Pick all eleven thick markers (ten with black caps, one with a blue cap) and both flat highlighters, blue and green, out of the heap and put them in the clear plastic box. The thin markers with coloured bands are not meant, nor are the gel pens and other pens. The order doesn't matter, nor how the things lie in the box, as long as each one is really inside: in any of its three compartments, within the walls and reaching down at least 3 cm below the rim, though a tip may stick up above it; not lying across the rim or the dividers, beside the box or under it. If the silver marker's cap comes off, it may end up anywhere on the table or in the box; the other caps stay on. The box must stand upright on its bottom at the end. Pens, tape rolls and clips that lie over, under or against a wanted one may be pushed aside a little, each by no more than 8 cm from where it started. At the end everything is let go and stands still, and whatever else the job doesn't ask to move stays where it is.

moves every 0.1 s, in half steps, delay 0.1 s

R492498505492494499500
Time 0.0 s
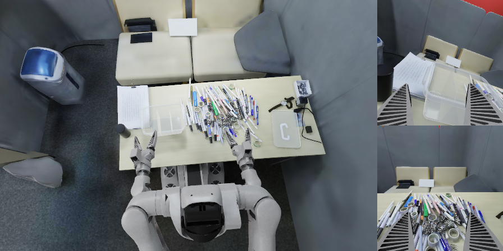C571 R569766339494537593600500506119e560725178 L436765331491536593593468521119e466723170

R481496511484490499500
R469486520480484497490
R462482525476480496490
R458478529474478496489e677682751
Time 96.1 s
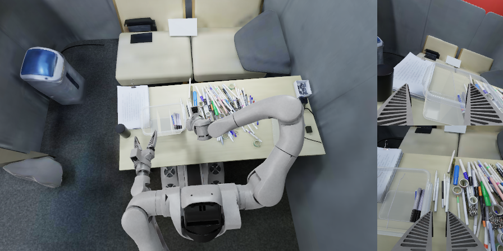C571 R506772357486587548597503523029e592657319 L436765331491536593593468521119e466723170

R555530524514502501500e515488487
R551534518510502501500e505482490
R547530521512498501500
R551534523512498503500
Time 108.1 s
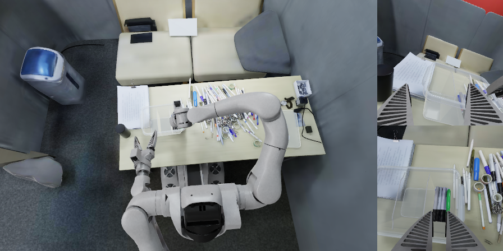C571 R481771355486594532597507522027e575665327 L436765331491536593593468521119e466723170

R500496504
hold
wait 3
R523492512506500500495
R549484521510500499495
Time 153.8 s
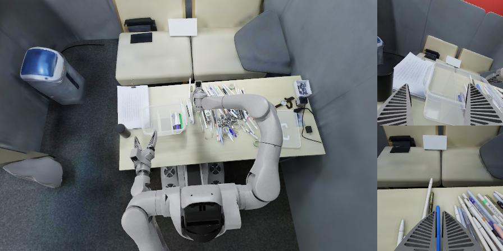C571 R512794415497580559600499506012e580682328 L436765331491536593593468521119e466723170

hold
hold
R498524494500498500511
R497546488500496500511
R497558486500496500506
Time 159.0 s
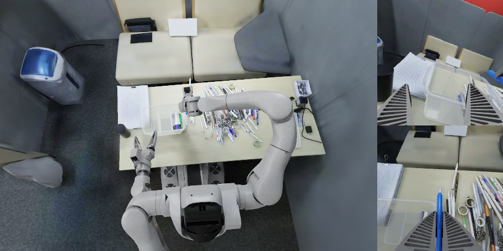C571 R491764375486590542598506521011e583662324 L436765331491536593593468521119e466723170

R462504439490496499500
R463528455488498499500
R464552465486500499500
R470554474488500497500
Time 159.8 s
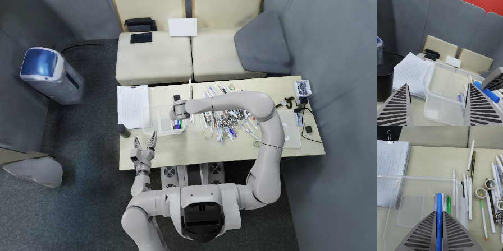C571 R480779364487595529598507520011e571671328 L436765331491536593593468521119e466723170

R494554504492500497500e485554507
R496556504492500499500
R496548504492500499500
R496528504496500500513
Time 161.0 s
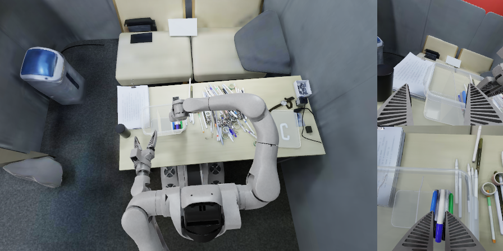C571 R479784363488596525598507520022e570675329 L436765331491536593593468521119e466723170

R509382493518500503500e539438489
R521382481524500504500e545432481
R530390470528502506500
R528408474526500506524
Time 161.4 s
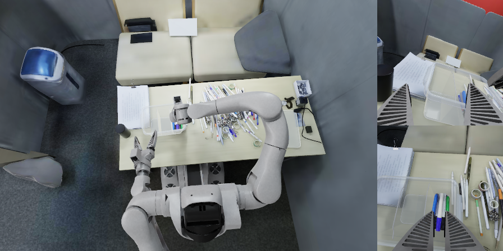C571 R483763358486591539598506521022e577664326 L436765331491536593593468521119e466723170

R523424482522500505524
R513456491514500503513e509452481
R506482500506502500500e499472490
R500494502
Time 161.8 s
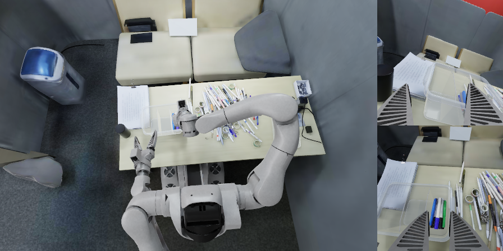C571 R486753356484586548597507522045e582655322 L436765331491536593593468521119e466723170

hold
hold
hold
hold
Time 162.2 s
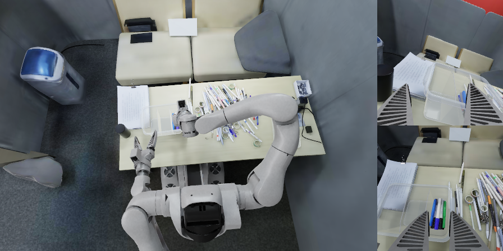C571 R486753356484586548597507521045e581654322 L436765331491536593593468521119e466723170

hold
hold
hold
hold
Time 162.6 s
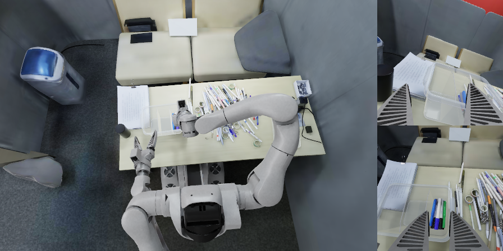C571 R486753356484586548597507521045e581654322 L436765331491536593593468521119e466723170

hold
hold
hold
hold
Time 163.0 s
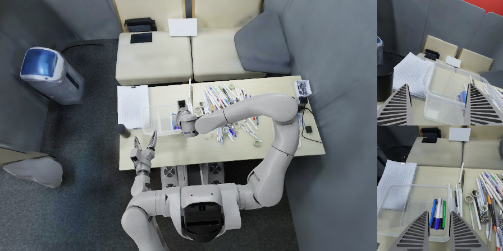C571 R486753356484586548597507521045e581654322 L436765331491536593593468521119e466723170

hold
hold
hold
hold
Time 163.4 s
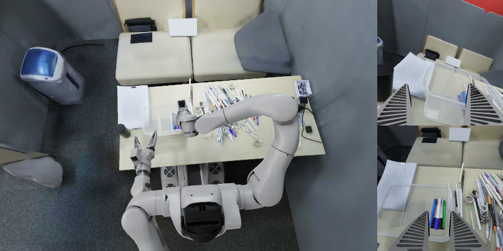C571 R486753356484586548597507521045e581654322 L436765331491536593593468521119e466723170

done
